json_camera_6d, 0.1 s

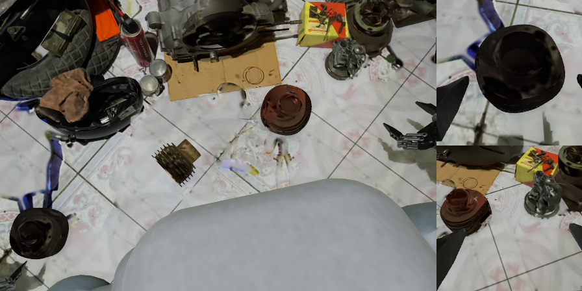R 451 -81 944, -42 -55 72, 84 -53 10, 101. L -552 284 1009, 31 -51 80, 90 42 -8, 101. Camera 1186, 0 -17 -99
{"right": {"position": [0.451, -0.081, 0.944], "rotation": [-0.329, -0.650, -0.685, 0.844, -0.528, 0.096], "gripper": 0.101}, "left": {"position": [-0.552, 0.284, 1.009], "rotation": [0.299, -0.749, -0.592, 0.903, 0.423, -0.078], "gripper": 0.101}}

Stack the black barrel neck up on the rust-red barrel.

{"right": {"position": [0.451, -0.080, 0.944], "rotation": [-0.330, -0.650, -0.685, 0.843, -0.529, 0.096], "gripper": 0.101}, "left": {"position": [-0.551, 0.283, 1.010], "rotation": [0.301, -0.748, -0.592, 0.902, 0.424, -0.078], "gripper": 0.101}}
